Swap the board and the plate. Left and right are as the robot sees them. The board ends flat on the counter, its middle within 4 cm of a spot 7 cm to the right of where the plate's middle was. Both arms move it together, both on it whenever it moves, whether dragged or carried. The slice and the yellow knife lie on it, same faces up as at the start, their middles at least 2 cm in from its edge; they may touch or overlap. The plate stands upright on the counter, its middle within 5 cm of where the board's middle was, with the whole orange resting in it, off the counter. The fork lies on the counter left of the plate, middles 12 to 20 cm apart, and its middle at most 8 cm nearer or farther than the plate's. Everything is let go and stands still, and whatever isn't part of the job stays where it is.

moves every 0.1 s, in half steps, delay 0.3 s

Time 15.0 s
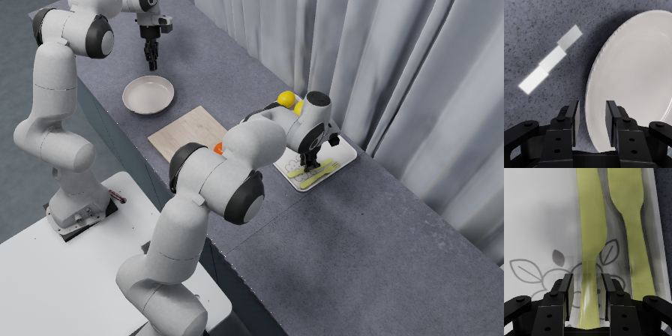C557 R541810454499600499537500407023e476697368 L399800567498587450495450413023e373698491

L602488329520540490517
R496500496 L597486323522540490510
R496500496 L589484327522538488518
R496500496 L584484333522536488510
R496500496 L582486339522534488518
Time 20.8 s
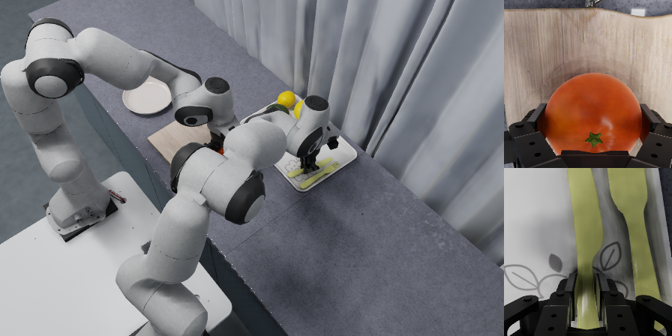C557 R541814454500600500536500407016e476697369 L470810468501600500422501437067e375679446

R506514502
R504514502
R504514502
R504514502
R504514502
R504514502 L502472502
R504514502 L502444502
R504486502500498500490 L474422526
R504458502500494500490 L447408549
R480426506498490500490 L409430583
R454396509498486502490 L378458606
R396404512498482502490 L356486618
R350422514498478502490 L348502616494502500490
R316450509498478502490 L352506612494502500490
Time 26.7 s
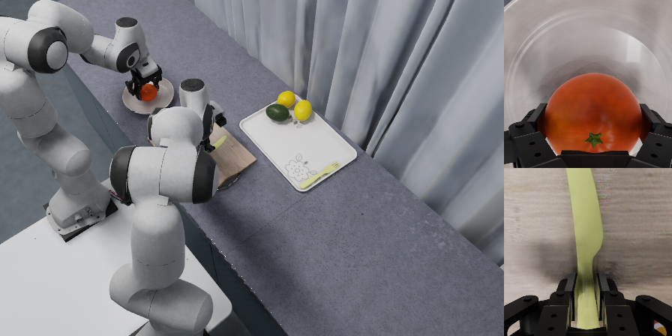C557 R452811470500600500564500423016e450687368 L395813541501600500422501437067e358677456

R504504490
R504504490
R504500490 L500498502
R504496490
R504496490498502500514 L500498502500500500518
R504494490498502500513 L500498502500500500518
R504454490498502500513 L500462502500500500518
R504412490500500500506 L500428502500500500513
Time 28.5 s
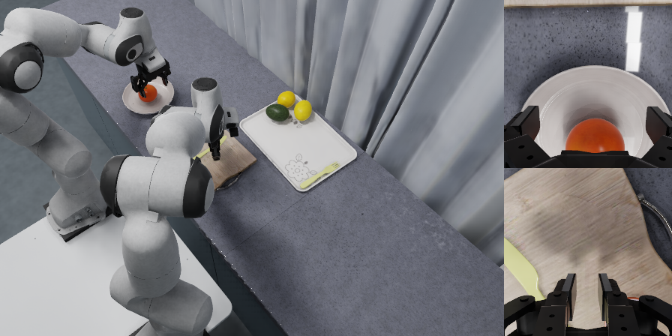C557 R467802458502600498506498400019e448681356 L411798522501600498422500437084e349675441

R543484429506588504500 L518526496
R543488429506590504500 L510516510
R543492431506588504500 L508514512
R541494433506588504500 L508514512
R523490452506560504500 L508514510
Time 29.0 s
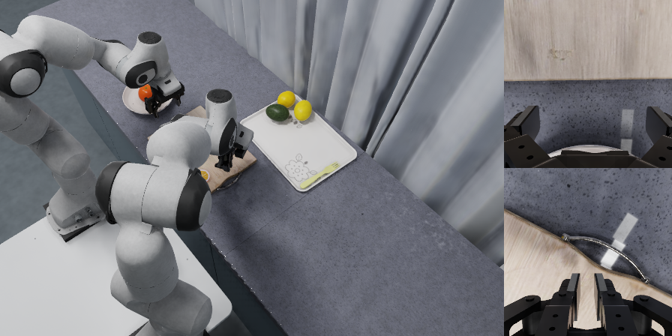C557 R477803447502600497452499412013e448679350 L418804511500600500422500437084e352675441

R506484470506536504500 L506512506
R492478486506516504500 L506508502
R486476494506508504500 L508502502
R486474496504506504500 L508496502
R486476496504504504500 L506494502
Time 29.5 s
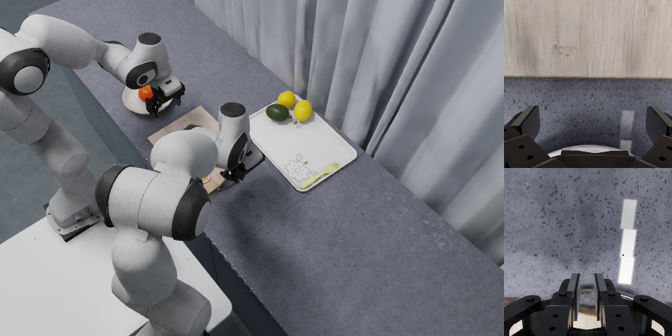C557 R484805439502600498424500435013e448678346 L418806513500600500424500435084e353675442

R488478494 L502494500
R490484492 L498498500
R492490492 L494498498
R496498494 L494500498
L494500498
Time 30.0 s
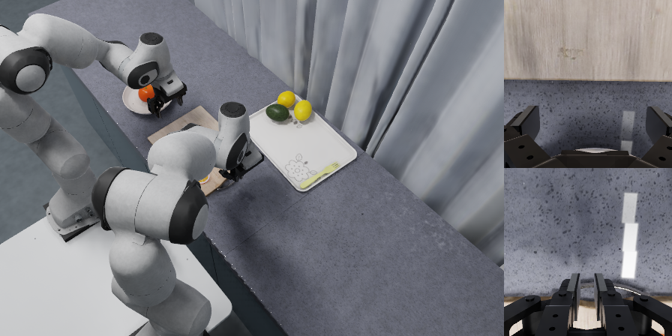C557 R483802439500600500422501437013e447677344 L420806513501600500424501435084e354675443

R502504500 L496500498
R502504502 L496498498
R502504504 L496498498
R504504504
R504504506
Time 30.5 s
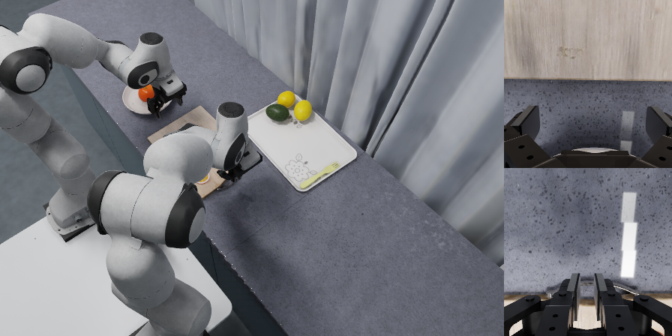C557 R482801438500600500423500437013e446677343 L419806513501600500424500435084e354675443

R504504506
R504504506
R502504506
R502504506
R502504506
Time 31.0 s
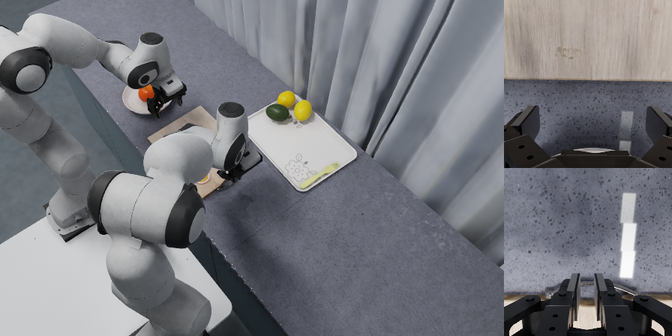C557 R482801437500600500423500436013e446677343 L419806513500600500424500435084e354675443

R502502506
R502502504
hold
hold
hold
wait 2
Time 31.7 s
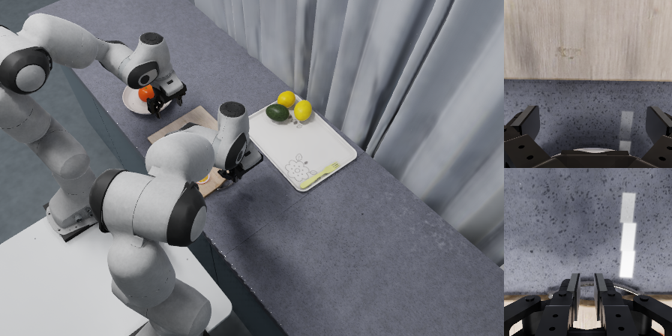C557 R483802438500600499423499436013e447677344 L419806513500600500424500435084e354675443

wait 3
R498522500 L500526496
R498546500 L502550494
R498560500 L502564496
R500568502 L506572500
R502562502 L510566504
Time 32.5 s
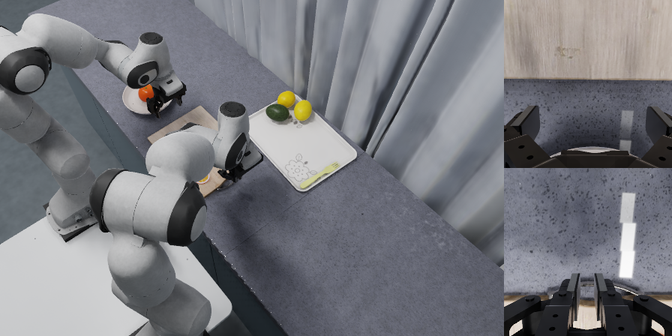C557 R482803438499600499423499436013e447678345 L419807512500600500424500435084e354675443

R502550500 L512556506
R504534500 L512546506
R504524500 L512538506
R504520500504500496500 L512532506
R504520498504500496500 L512532506
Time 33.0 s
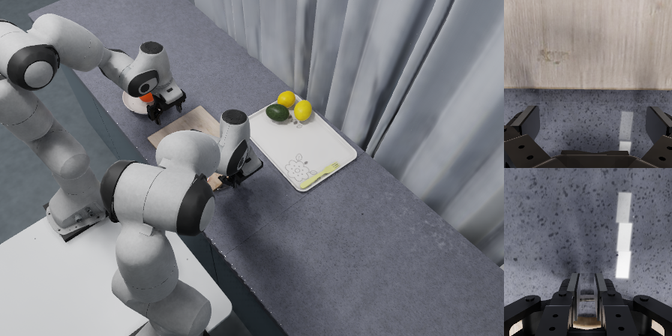C557 R482813438498600498423497436013e450679350 L418815511500600500424500436084e358676447

R504522498504500496500 L512532506
R504522498504500494500 L512532506
R502518498504500494500 L512530506
R502516498504500494500 L512526504
R502516498 L512522504
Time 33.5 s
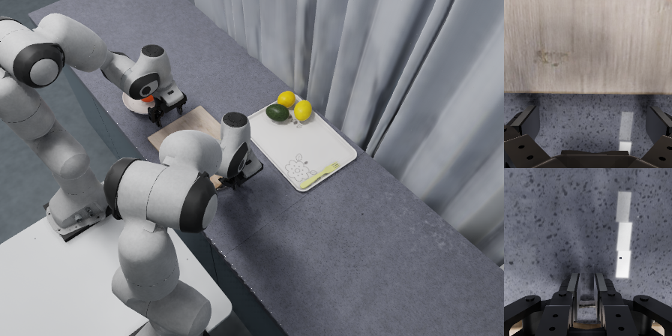C557 R482815438497600498423497436013e451680352 L418817512500600500424500436084e360676449

R502516498 L512518504
R502516498 L512518504
R500516496 L512518504
R500516496 L510516504
R500516496 L508514502
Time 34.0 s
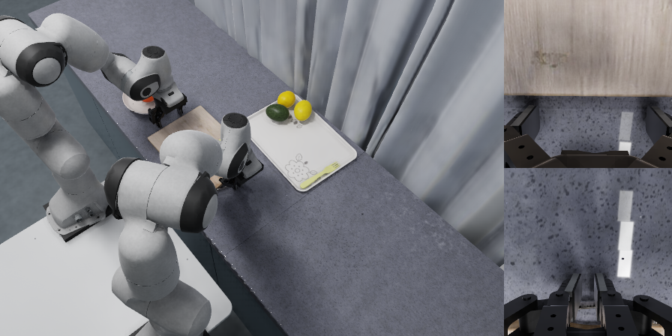C557 R482815439498600499423498437013e451680352 L418819512500600500424500436084e361676450

R500516496 L508510502
R496504500504500498500 L510494498496500498500
R492492504506500500500 L514478494494500494500
R490492508506500500500 L518478490494500494500
R486492512506500500500 L520480486494500494500
R482492516506500500500 L520482480494500496500
R480492520 L518484478494500496500
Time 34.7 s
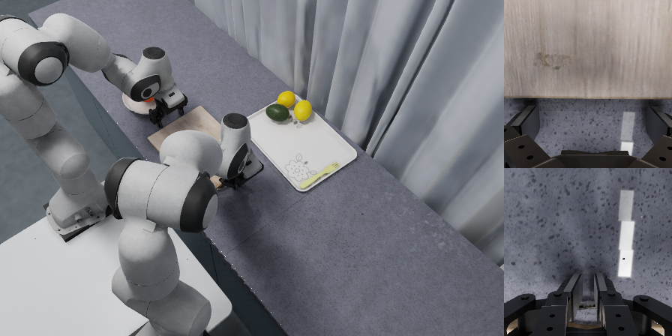C557 R482815439498600499423498437013e451680352 L419819512501600500423501436084e361677450

R476492526508500502500 L520484474490500494500
R469492536510502504500 L524484470488500492500
R457492551514502506500 L535484458486504490500
R443492567516500508500 L545484447486504490500
R437488575516500508500 L549480441486506490500
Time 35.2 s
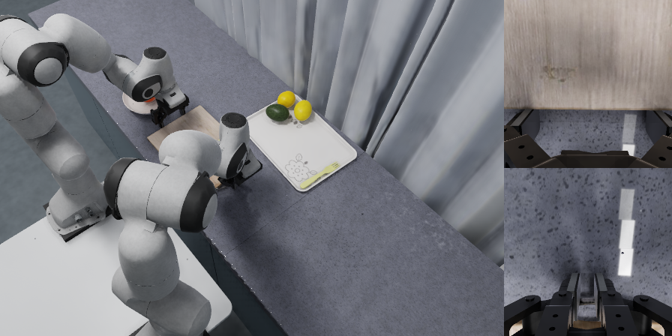C557 R481814439497600500423498436013e451680352 L420819511502600499423501436084e362677450

R429482583518498508500 L555476435486506492500
R429464583516498506500 L555466435488506492500
R429446583516498506500 L555456435488506494500
R429432583516498506500 L553450435488506494500
R431420583516498504500 L553444433490506494500
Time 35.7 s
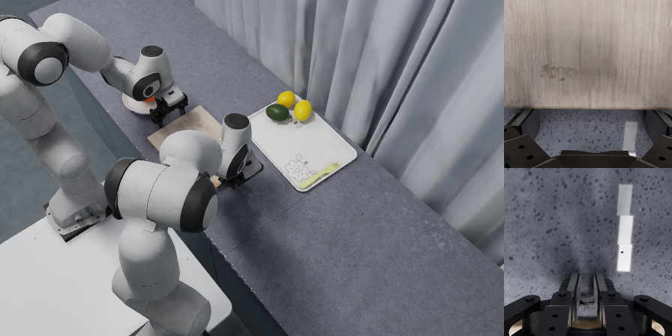C557 R481814439495600501422497437013e451680352 L421819511504600497423501436084e361677450

R431422583516498504500 L553448431490504492500
R431428579518498504500 L553454429490504492500
R429438577518498504500 L551462427490504494500
R429446577518498504500 L549468425490506494500
R429450575516498504500 L551470425490506494500
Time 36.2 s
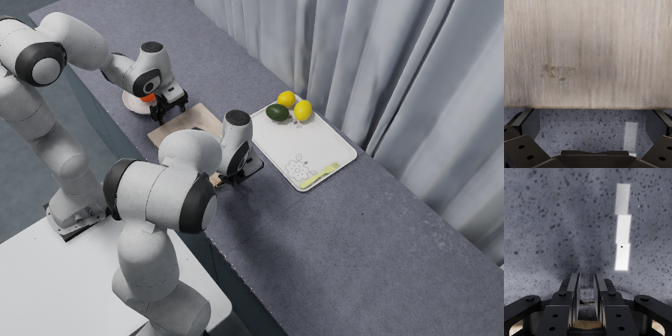C557 R482811440495600500422496437013e451680351 L421816512505600496423501436084e360676449

R429450575516498504500 L551470425490506494500
R429450575516498504500 L551470425490506494500
R429450575516498504500 L551470425490504494500
R429450577516498504500 L551470425490504494500
R443450559516498504500 L561470411490504494500
R455452543516498504500 L572470395490504494500
R478452516516498504500 L592470369490504494500
R496454492518500502500 L608470348490504494500
R512454472518500500500 L621470328490502494500
R519452462518500500500 L625470320490500494500
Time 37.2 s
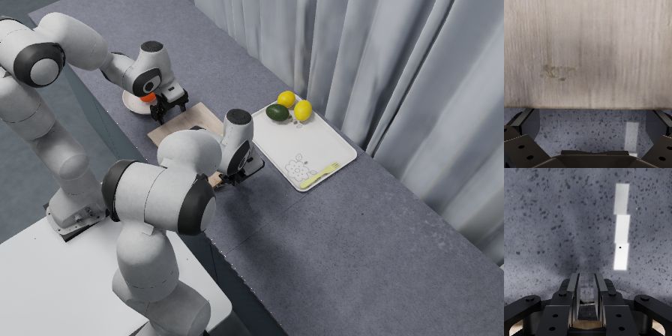C557 R483811438493600500423495437013e450679349 L423815511505600496422501437084e360676448

R521454460520500500500 L623470318490500494500
R521456460520500498500 L621470320490498494500
R521458462518500498500 L621468324492498494500
R523460462518500498500 L623468326492498492500
R523462464518498498500 L629468328492498492500
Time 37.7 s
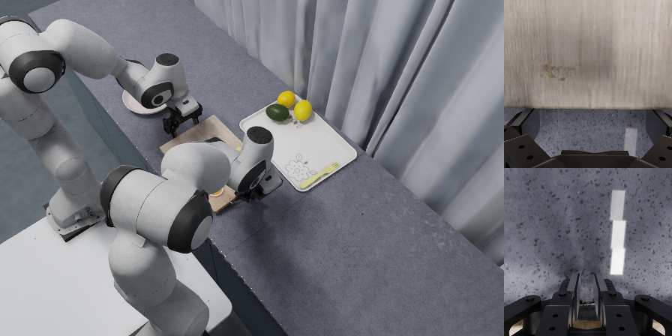C557 R497811420492600500423494437013e450677342 L437815492504600495422500437084e362676445

R525464464516498498500 L633468328492498492500
R525466464516498496500 L637470328490500492500
R523468464514500496500 L641474328490500492500
R523470462512498496500 L643474328490500494500
R521472462510498498500 L645476326490500494500
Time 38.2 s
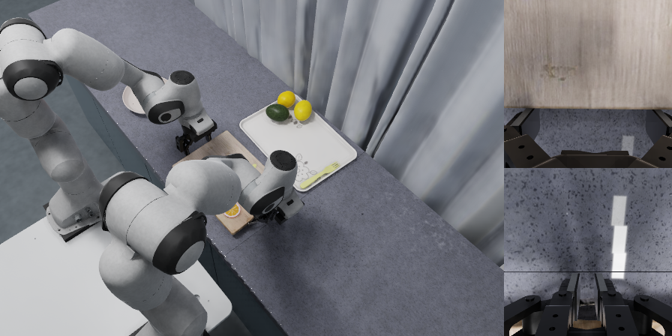C557 R511811401492600502422495437013e449676335 L450814472504600496423501436084e365677443

R521472462510496498500 L649474324492500494500
R519474462508496498500 L651472322492502494500
R516476466508496498500 L651470322492502492500
R514476470506496498500 L651468324492502492500
R504478488506496500500 L638468338492500490500
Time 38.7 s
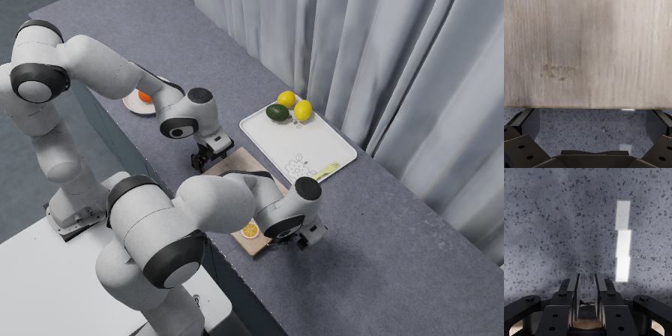C557 R526811383492600505422497438013e451676331 L464814454503600495424500435084e373678443

R494480504504494502500 L628466352492500490500
R474488532504494502500 L608474378490500488500
R457498551504494504500 L594480397490500488500
R447508563504494506500 L581484411490500486500
R443512567502494506500 L577484415492500486500
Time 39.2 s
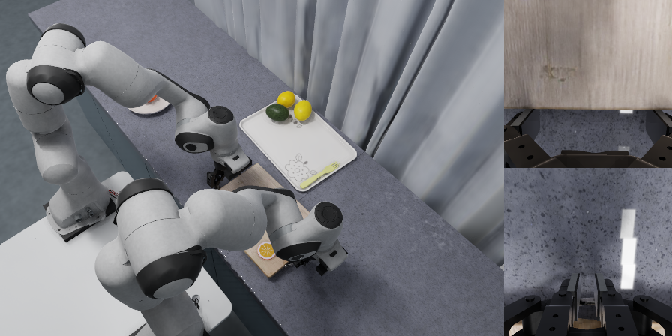C557 R537809368496600506421501439013e452676329 L475815439501600496423498436084e382681443

R443514565502494506500 L577480419492500484500
R445514565504494506500 L575480421492500484500
R445512563504494506500 L571484425492500486500
R447512561504496506500 L567488429492500486500
R447512559502496506500 L561492433494498488500
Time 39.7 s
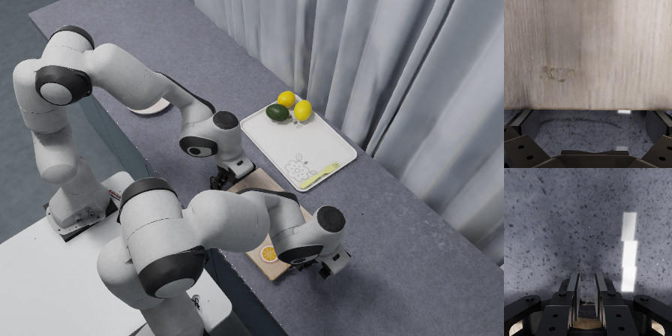C557 R537811367496600506421501438013e454676329 L476818438501600496423498436084e385683444

R449512557502496504500 L559496437494498488500
R453512555502496504500 L555500441494498488500
R455512553 L551502445494498488500
R455508553 L551502445494498488500
R455504553504496504500 L551502445494498490500
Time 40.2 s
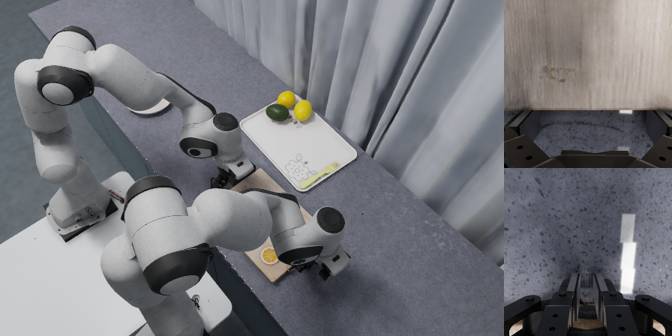C557 R538813367496600505422500438013e455677330 L476819438501600496423498436084e386683445

R453500553504496504500 L549502445494498490500
R453500553504496504500 L549502445494498490500
R453500553504496504500 L549502445494498490500
R453500553504496504500 L549502445494498490500
R453500553504496504500 L549502445494498490500
R453500553504496504500 L549502445494498490500
R467500538504496504500 L535502462494498490500
R482500522504496504500 L520502478494498490500
R492494508504496504500 L508496494494498490500
R504488494 L496490508494498490500
R508444488 L490444514494498492500
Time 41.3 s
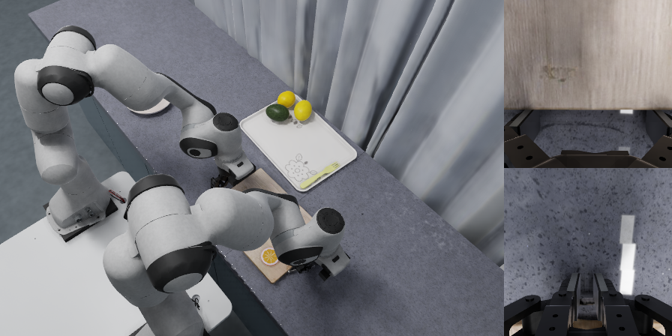C557 R538815366496600504422500437013e456677331 L477819438501600496423499436085e385683444

R514400484 L486400518494498494500
R519398538500478500500 L457400555490490498494
R521408588498456496500 L427410589488480502494
R520436638494438496505 L398432623484472504489
R519462672490426496505 L382454642482468506494
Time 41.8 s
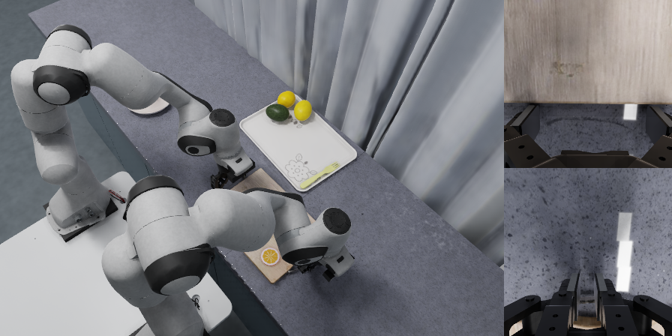C557 R540808366493600505423498436013e455677331 L477813440505600494424500435084e381681444

R525480684486418496507 L376464648480464508488
R537494687484414496500 L378464642478464508494
R545504681482410496506 L382462634476464506488
R551506677482406496500 L388460630476464504494
R554510669482404496506 L390460626476464504488
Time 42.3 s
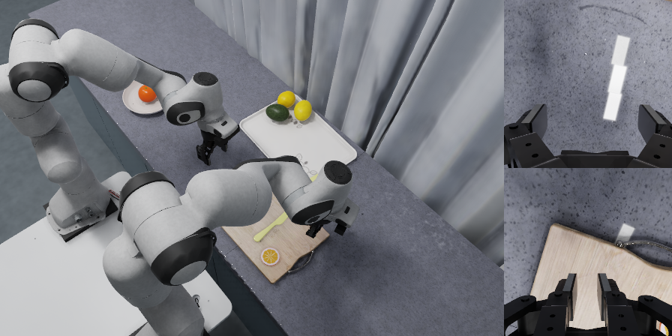C557 R542797396496600502459500409020e457678337 L459806467502599487439490422067e368677443

R552510663482402494500 L394460624476462502493
R552512667482404494500 L398460623474462502488
R551512675484406492500 L406456625474464502493
R548540655486422494500 L410456629474464500488
R542568631488436494500 L416458635476464500494
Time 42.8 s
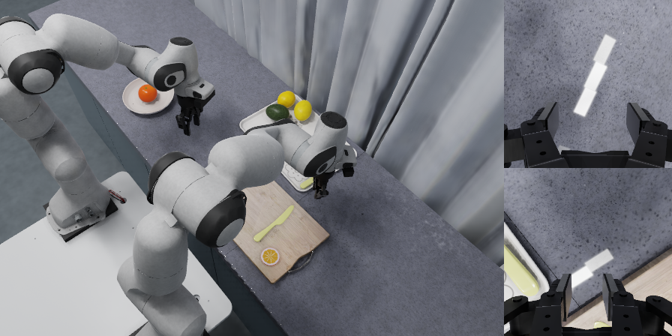C557 R548799427501600493519493402026e469687355 L437803495500597476460478411054e362676447

R535560581488460494500 L418466639476464502488
R529538542490478494500 L418472643474466504494
R524508518494490494500 L420480645474466504488
R518484510496494492500 L420484649474468504494
R514472504496496492500 L420488653474468504488
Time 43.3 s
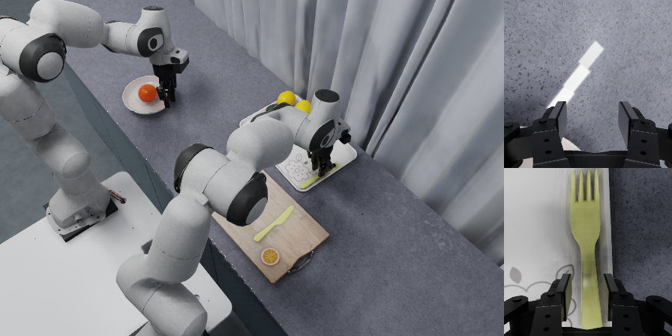C557 R552811449504599489553489416026e478699369 L417797520505594466484467407037e360678455

R512474502496496494500 L422490653474468502494
R506480500496498496500 L424498655474466502494
R500486498 L428504655476466500500
R498494498 L434514649476466498500
R496498496 L440522645478468498500
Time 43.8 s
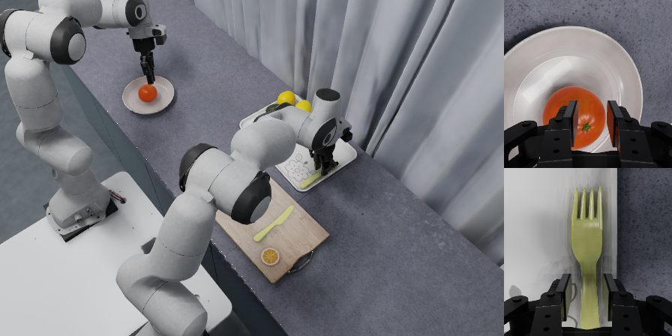C557 R554809450507599489554487417026e480702371 L397796546507589456508455411025e365684473

R496500496 L470514604484476496500
R498500496 L497502564488486494500
R498500496 L522488530492492492500
R498500496 L532474510496496490500
R496500498 L530466504498496490500
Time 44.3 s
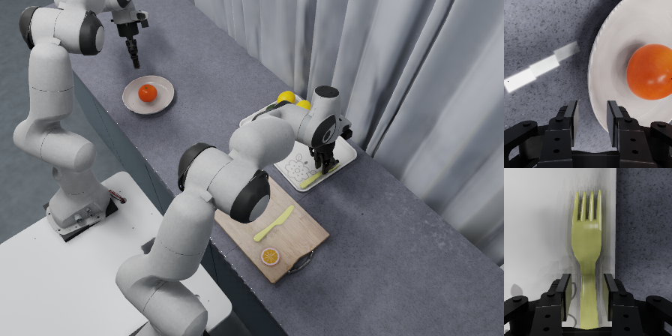C557 R554809450507599488555486418026e479701372 L382802568512585449525448419024e368697492

R496500498 L526466502498496490500
R496500498 L520472500498496492500
R496500498 L510482500
L502490498
L498498496
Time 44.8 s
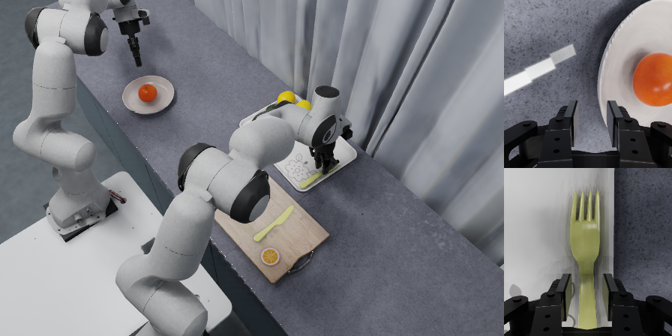C557 R554809450507599488555486418026e479701372 L386800570515584448524446420024e368700495

L496500496
L498502496
L498502496
L500502496
L500502496
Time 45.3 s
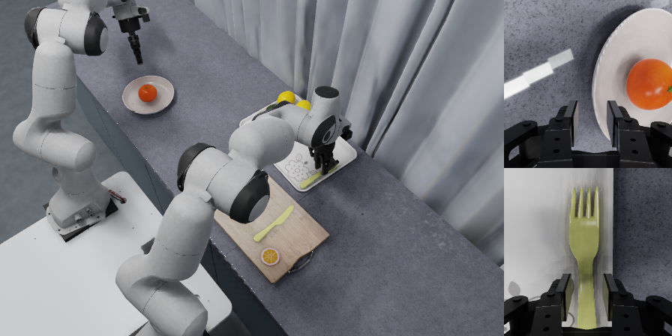C557 R554808450507599487554485417026e479701372 L386799570516583447524445420024e368700495

L500502496
L500502496
hold
hold
hold
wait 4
